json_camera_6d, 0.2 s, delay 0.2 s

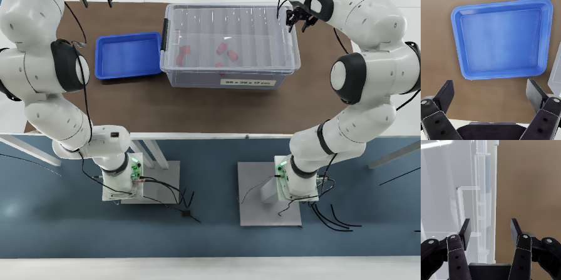R 379 -485 1105, -1 35 94, 100 1 1, 56. L -440 -531 999, -4 36 93, 100 -4 5, 89. Camera 1070, 1 -36 -93
{"right": {"position": [0.379, -0.485, 1.105], "rotation": [0.005, -0.936, 0.351, 1.000, 0.008, 0.005], "gripper": 0.056}, "left": {"position": [-0.440, -0.531, 0.999], "rotation": [-0.056, -0.931, 0.361, 0.998, -0.039, 0.055], "gripper": 0.089}}

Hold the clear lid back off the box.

{"right": {"position": [0.378, -0.488, 1.106], "rotation": [0.005, -0.935, 0.354, 1.000, 0.009, 0.008], "gripper": 0.056}, "left": {"position": [-0.440, -0.531, 0.999], "rotation": [-0.056, -0.931, 0.361, 0.998, -0.039, 0.055], "gripper": 0.089}}
